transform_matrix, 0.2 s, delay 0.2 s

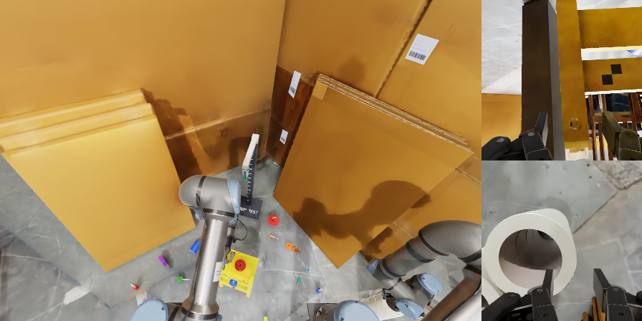R 149 -741 339, 0 0 -100, 18 98 0, 40. L 279 152 382, -86 25 -45, -30 -95 5, 53. Camera -73 52 1576, 70 -1 -72, 0 -100 2
right matrix: -0.984 0.179 0.003 0.149 0.179 0.984 0.004 -0.741 -0.002 0.004 -1.000 0.339; gripper: 0.040
left matrix: 0.415 -0.300 -0.859 0.279 -0.175 -0.953 0.248 0.152 -0.893 0.048 -0.448 0.382; gripper: 0.053

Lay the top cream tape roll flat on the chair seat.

right matrix: -0.984 0.178 0.002 0.143 0.178 0.984 0.006 -0.742 -0.001 0.006 -1.000 0.290
left matrix: 0.417 -0.301 -0.858 0.323 -0.176 -0.953 0.248 0.140 -0.892 0.048 -0.450 0.406; gripper: 0.054
